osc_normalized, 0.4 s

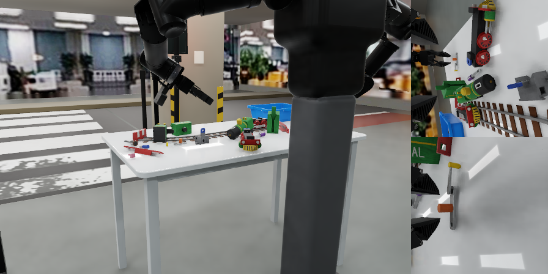R 316 -287 45, 26 65 -71, -95 32 -6, 33. L 393 218 195, 1 -83 -56, 98 -9 15, 67. Camera -729 828 344, 86 -46 -23, -47 -88 0

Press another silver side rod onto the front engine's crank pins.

[0.015, 0.039, -0.046, 0.000, 0.000, 0.000, 0.36, 0.000, 0.000, 0.000, 0.000, 0.000, 0.000, -0.35]
